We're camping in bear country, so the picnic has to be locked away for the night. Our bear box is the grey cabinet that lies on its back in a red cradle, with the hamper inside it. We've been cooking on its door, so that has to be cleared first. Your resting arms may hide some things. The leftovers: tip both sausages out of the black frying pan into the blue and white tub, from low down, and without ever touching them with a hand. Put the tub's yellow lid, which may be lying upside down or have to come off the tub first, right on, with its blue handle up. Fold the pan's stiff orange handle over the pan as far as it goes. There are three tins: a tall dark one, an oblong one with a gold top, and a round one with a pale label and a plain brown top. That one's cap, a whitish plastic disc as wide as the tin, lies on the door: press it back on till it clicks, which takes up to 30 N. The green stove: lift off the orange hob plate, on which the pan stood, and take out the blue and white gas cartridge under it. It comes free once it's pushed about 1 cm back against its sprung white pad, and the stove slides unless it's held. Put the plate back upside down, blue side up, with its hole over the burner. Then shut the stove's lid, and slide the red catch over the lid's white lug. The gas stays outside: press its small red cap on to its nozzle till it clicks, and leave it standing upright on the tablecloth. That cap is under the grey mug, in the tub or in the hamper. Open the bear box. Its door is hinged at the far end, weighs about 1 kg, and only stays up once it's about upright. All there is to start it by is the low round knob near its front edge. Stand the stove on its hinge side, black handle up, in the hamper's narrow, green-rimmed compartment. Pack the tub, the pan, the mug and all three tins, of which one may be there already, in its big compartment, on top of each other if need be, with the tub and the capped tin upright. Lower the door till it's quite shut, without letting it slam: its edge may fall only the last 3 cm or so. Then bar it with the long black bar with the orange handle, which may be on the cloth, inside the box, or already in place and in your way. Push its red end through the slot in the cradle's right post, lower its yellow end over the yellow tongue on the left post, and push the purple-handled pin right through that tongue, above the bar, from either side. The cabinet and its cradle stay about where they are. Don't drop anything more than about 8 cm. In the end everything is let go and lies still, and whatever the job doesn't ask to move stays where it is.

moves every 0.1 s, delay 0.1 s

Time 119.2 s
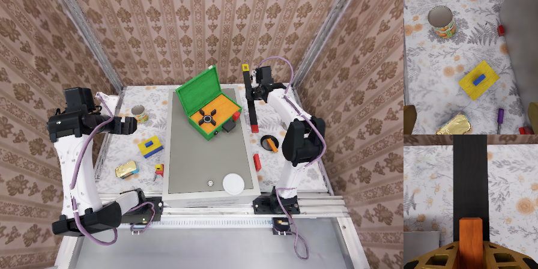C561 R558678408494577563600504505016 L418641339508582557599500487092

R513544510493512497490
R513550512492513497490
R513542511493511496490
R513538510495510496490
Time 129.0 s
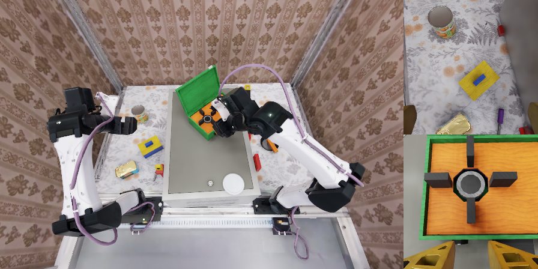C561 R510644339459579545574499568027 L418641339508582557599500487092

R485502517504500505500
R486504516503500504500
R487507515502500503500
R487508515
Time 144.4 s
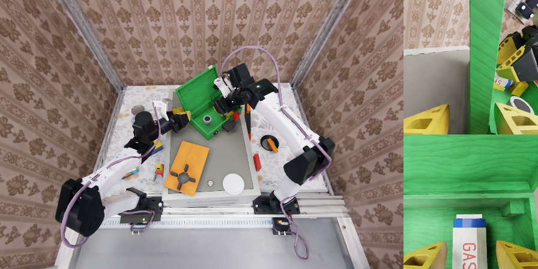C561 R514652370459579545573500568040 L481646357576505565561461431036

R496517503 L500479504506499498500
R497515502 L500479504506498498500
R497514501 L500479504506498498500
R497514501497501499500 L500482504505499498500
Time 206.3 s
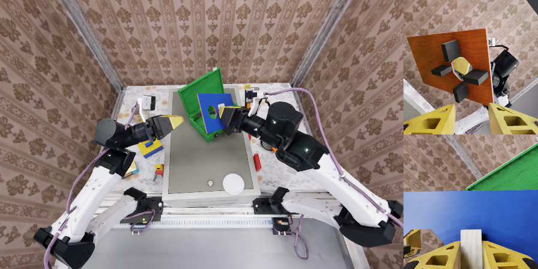C561 R511612335426518564561557555016 L481608320596483524503425434027

R498521517496490473490 L477530500499497527500
R499525517496491473490 L476531500499497527500
R500526517496492473490 L476532501499496527500
R502529517497493472490 L476533501498496526500
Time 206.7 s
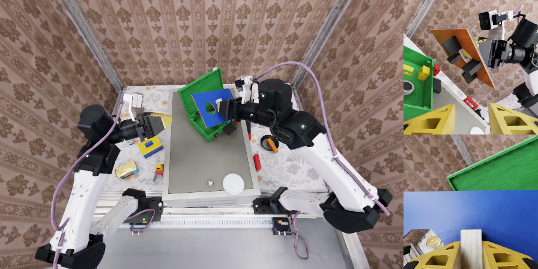C561 R510616343428540557570543557016 L473610322594505534529435430027

R503530517497494472490 L475535501497496526500
R504533517497494472490 L474534499497495526500
R506534518498495471490 L473530499498494526500
R508535520499497472490 L472529498499493526500
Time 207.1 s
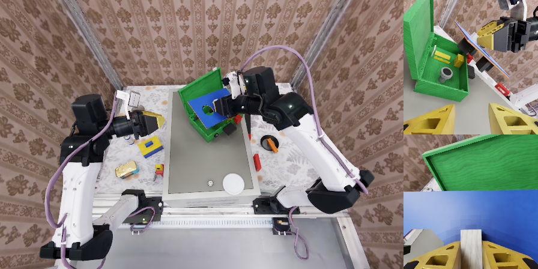C561 R508624348436559550574527562016 L465616326587526542550447431027

R510535522500498472490 L471528499499492525500
R510536520500498475490 L470526500499492525500
R510535519500498477490 L470524500500491525500
R509530513500499483490 L469521501500491525500
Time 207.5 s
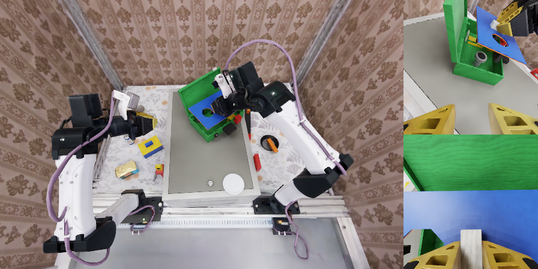C561 R508634354449573546575511565016 L456622329573545551567464435027

R508522509500500489490 L470521502500491524500
R507513505501501493490 L477516500499493518500
R507511504501502495490 L480514500498494515500
R506511504500502495490 L482512499498494513500
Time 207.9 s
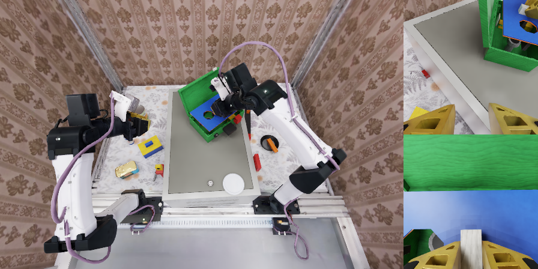C561 R508638356455577545574504567016 L448627331557557559578483440027

R506510504500502496490 L483510499498495511500
R505508504501502496490 L485509499498495510500
R505508504501502496490 L488507497498496507500
R504506503501501497490 L490507497497497505500
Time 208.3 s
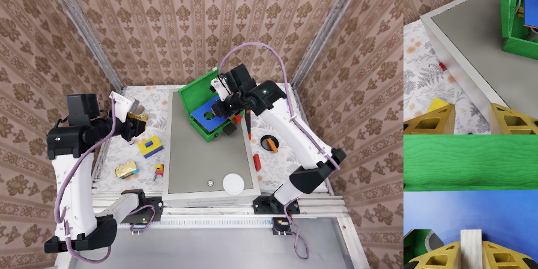C561 R509640356457578545575503566016 L444629333548562562582494443027

R503503503 L491506497497497505500
R501500502 L490507497497497505500
L490507497497497505500
R500498502 L493506497497498503500
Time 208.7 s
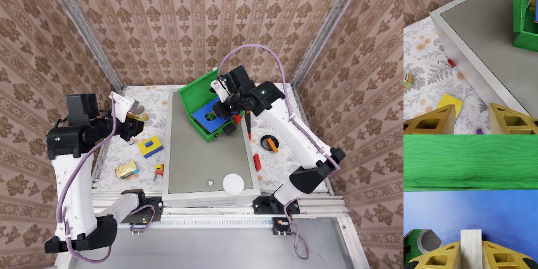C561 R510641356459579545575501566016 L441630334542564564584500445027

R500498501 L495506496496499501500
R500498501 L497505495496499500500
R499498501 L499505495496499499500
R500498501 L500505494496499499500
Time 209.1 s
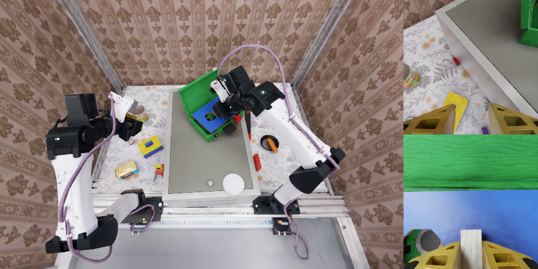C561 R510641356459579546575501566016 L439630334540565565584503446027

R500498500 L500505494496499499500
L500504495496499499500
L500503496497500499500
R500498499 L500502497
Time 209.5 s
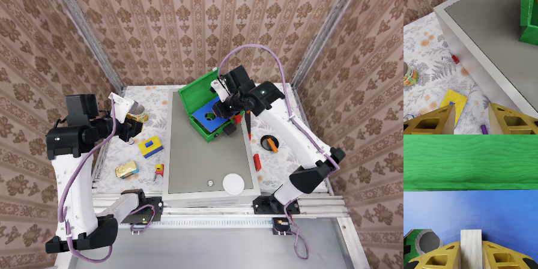C561 R510641357459579546575501566016 L439631333540566564584501446027

hold
hold
hold
L501498500
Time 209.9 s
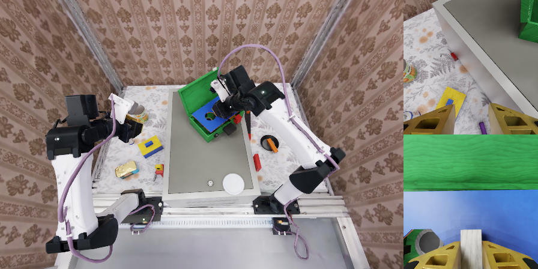C561 R510641357459579546575501566016 L439631333539567563585500447027

L501498500
L501498500
L502498501
L502498500
L502498500
L502498500
L501498500
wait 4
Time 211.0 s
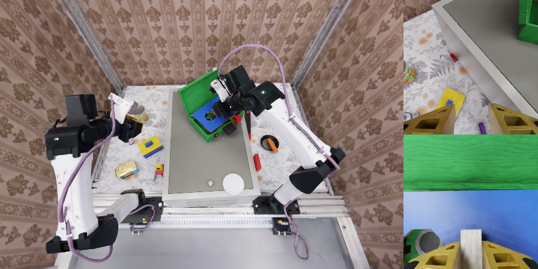C561 R510641357459579546575501566016 L439631333540567563584500446027

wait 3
R499500500500502500490
R498500500501503501490
R496500500501503501490
R496500502501504501490
R496502502500503501490
R496503501
R496504501
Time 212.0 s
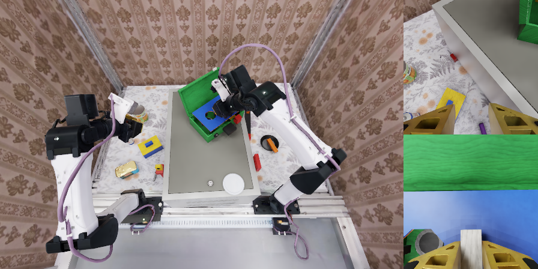C561 R510640357459578548576500564016 L439631333540567563584500446027

R495505501
R495507501
R496509500
R497510500
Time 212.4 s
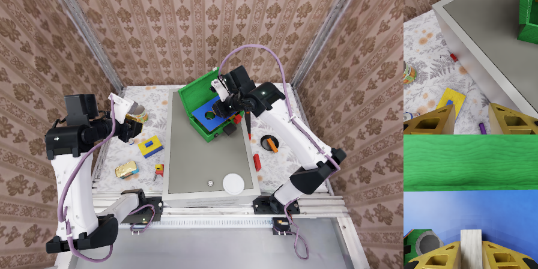C561 R510641357459578548577501564016 L439631333540567563584500446027

R498509500
R498508500
R498508500
R497507500
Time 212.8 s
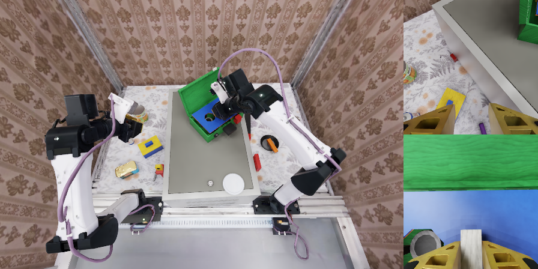C561 R510644357460578547577501564016 L439631333540567563584500446027

R497507501
R497505501
R498503500
R498501500
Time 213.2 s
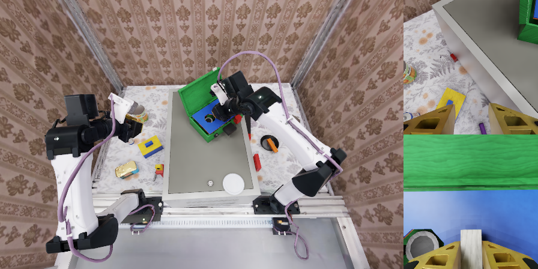C561 R510646357459578548577501564016 L439631333540567563584500446027

R498502500
R498502499
R498502499
R498502499
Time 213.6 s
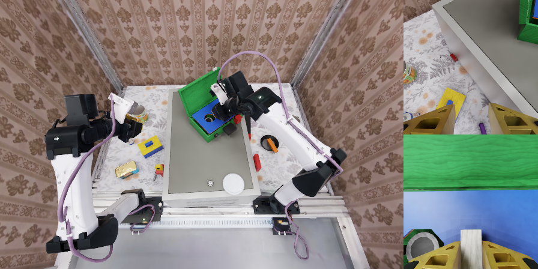C561 R510645357459578548577501564016 L439631333540567563584500446027

hold
hold
hold
hold
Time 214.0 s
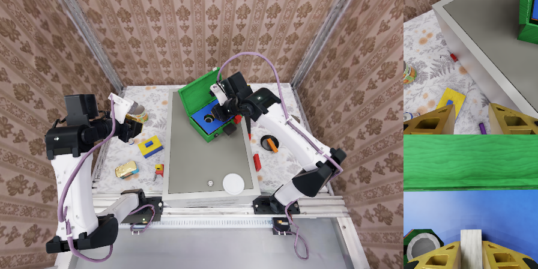C561 R509646357459578548577501563016 L439631333540567563584500446027

R500501499
R500502499
R499503499
R499503499
R499502499
hold
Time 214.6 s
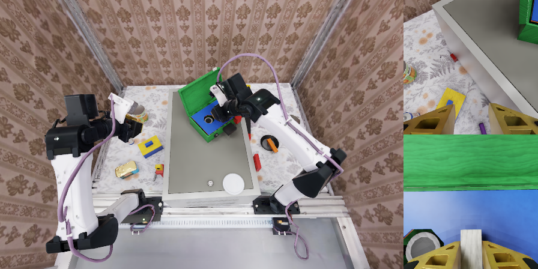C561 R509647357460578548577501563016 L439631333540567563584500446027

R499501500500500500514
hold
hold
R500502500499500499490
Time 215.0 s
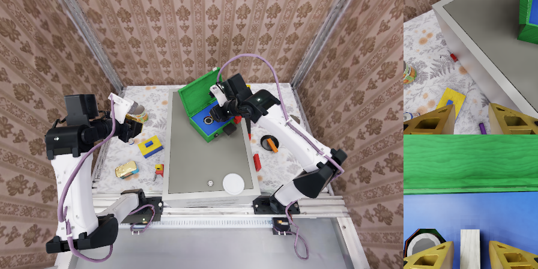C561 R509646357459577549577501563028 L439631333540567563584500446027

R501503499499500499490
R501503499499500499495
R501503499
R501503499
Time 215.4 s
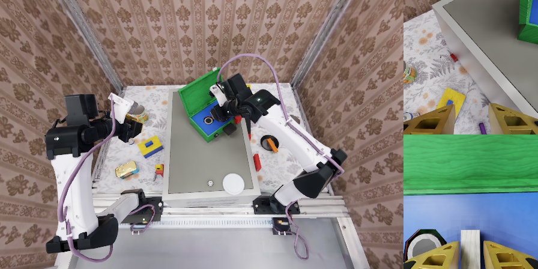C561 R509646357459577549577501563019 L439631333540567563584500446027

R501503499
R501503499
R501503499
R501502499
R500502499
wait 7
R501501500500500500509
R500501500500500500509
R500501501500500500505
hold
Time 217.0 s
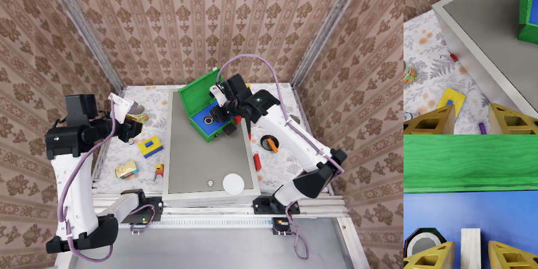C561 R509647357459577549577501563027 L439631333540567563584500446027

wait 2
R504493496499500499500 L507499505501501494500
R508486491 L513496509503503489500
R516477484501501499500 L522494516505505484500
R523467480505501501500 L527492522506507481500
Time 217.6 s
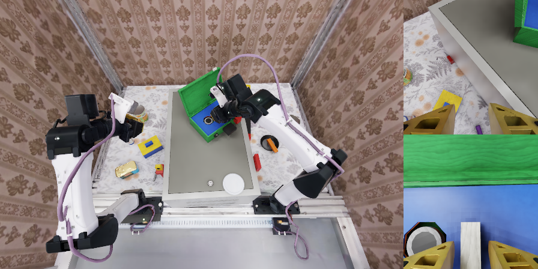C561 R510647355461579547577501563028 L441631333544565562583496445027

R522467481506501502500 L524489521506506483500
R530470481508502503500 L526486521507507483505
R536480482508503502500 L527486522507507483505
R538490484506503500500 L527489522506507484500
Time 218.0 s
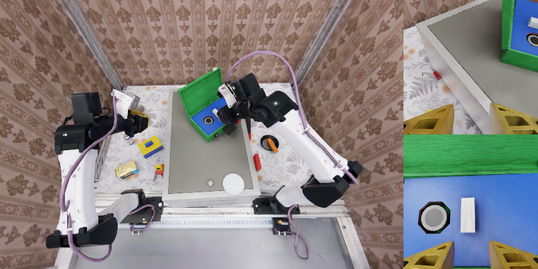C561 R517639349459575552578499562028 L447630338556555562579486441030

R540490487507502500500 L527488523506507483500
R541490488507501500500 L528487523506507482500
R538492487506499500500 L527487521506507483500
R536490485505497502500 L527486521506507483500
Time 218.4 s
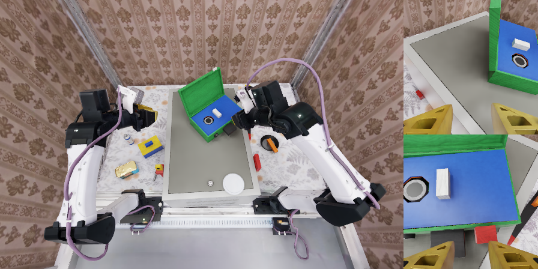C561 R531637344463572558582497557028 L454628343567545560573475436031

R534491482503494502500 L527484522506507483500
R531494481501493502500 L526485521506507484500
R528495480500492502500 L523486518505506487500
R524497480499492503500 L520488514504505490500
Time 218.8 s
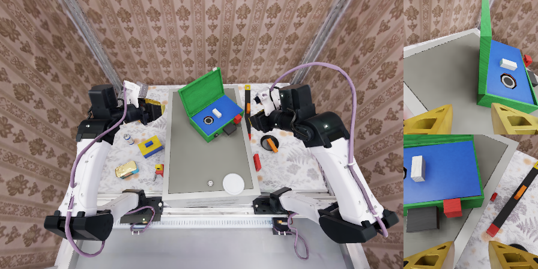C561 R545633341464569563584496554028 L460626349576533556565467432031

R520498481499492503500 L517489511504504492500
R514498483499492503500 L514492509503504493500
R505499485499491503500 L511495507502503494500
R502498487500492503500 L508497505502502496500
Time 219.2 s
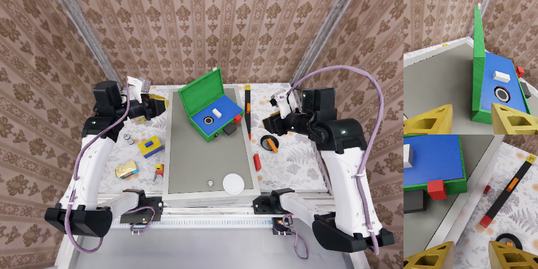C561 R554633338463569562585498553028 L464624352579527555561464430031

R502497489501494502500 L507499503502502497500
R503496490502495502500 L507500502502502498500
R503496490501496502500 L506501502501502498500
R502496491501496502500 L506501502
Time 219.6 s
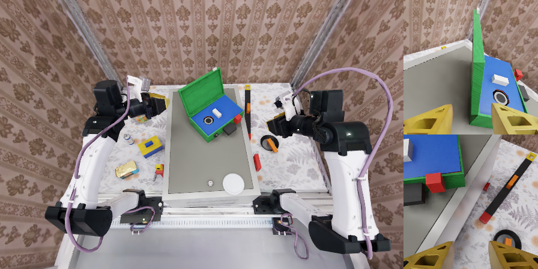C561 R557633336462569562585499553028 L465623352580525554560463429031

R502497492501496502500 L504500502
R502495492502497503500 L503499502
R500495493502496503500
R497495494502495502500
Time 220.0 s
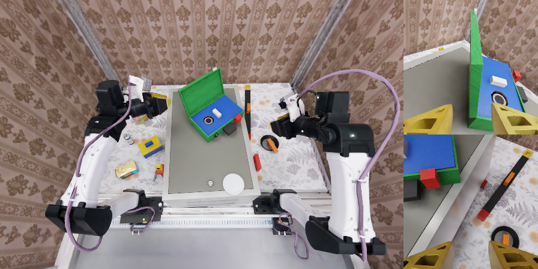C561 R560633335463569563586500551028 L466623353581524554559463428031

R494496495501495502500
R494497496501495502500
R495496496501495502500
R495496496501495502500
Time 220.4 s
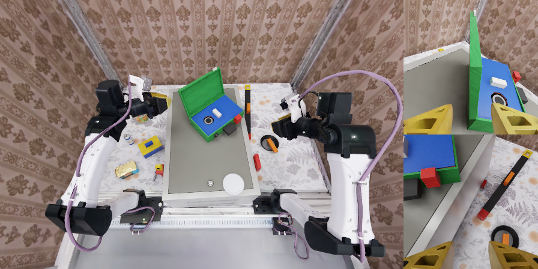C561 R560632334462569562586500552028 L466623353581523554558463428031

R496496497501496501500
R496496498
R498496499
R499496500
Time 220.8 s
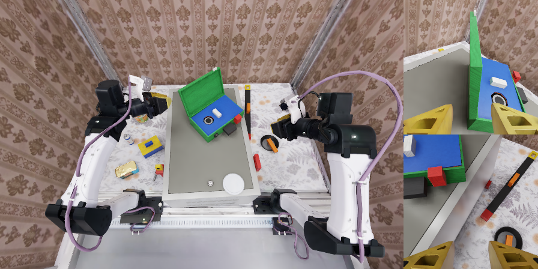C561 R559632333460568561584501554028 L466623353581523554558463428031

R500496500
R500497501
hold
hold
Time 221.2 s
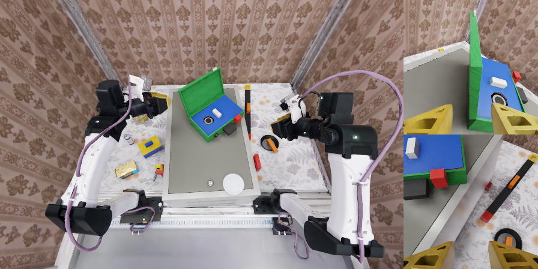C561 R559631333459567561583500555028 L466623353581523554558463428031

hold
R489501506499504500500
R477502512499507500500
R468502519498506499500
R471502529499509499500
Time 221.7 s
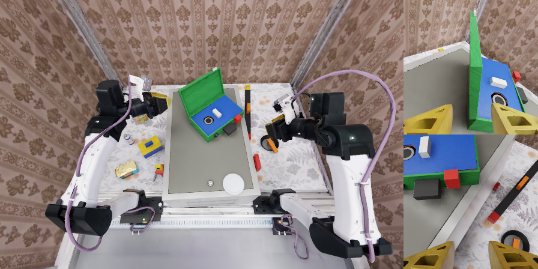C561 R552632332456569558581501559028 L466623353581523554558463428031

R473501535499510499500
R471500537500509499500
R469499536502508499500
R469497533503507500500
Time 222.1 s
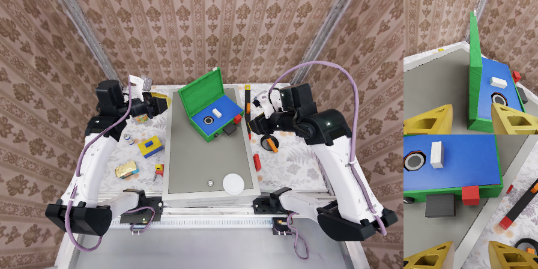C561 R540635338458574552580503560028 L466623353581523554558463428031

R468497533504506500500
R466500534503505500500
R465503533503504499500
R465505532503503499500
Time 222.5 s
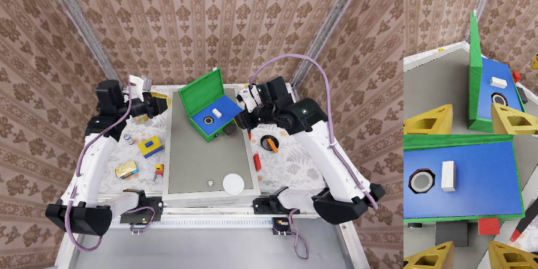C561 R528637344458576550579503562028 L466623353581523554558463428031

R468504530503503499500
R472503528503503500500
R476502525503503500500
R483501521504504500500
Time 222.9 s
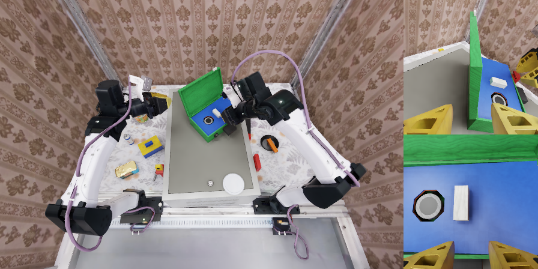C561 R518640350459578547577503564028 L466623353581523554558463428031

R486500518504504500500
R487500517504504500500
R487500518504503501500
R488501517503503500500
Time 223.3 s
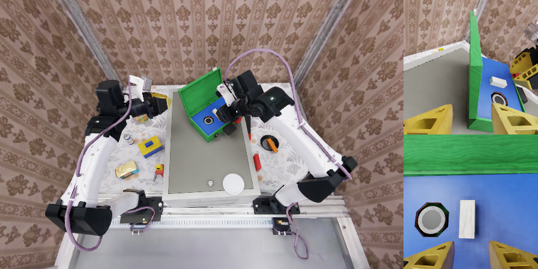C561 R514641352459578546576502565028 L466623353581524553558463428031

R488502516503503500500
R488501515503503500500
R489502514503503500500
R490501514503504500500
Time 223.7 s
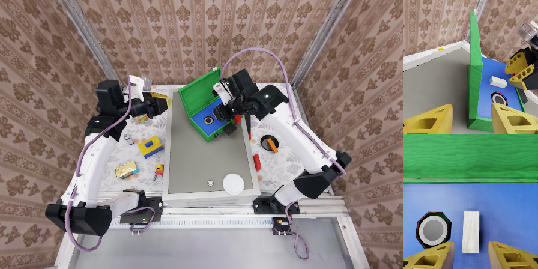C561 R511642354458579545575502566028 L466623353581524553558463428031

R493500513503504500500
R494500512503504501500
R496500511503504501500
R497500511503504500500
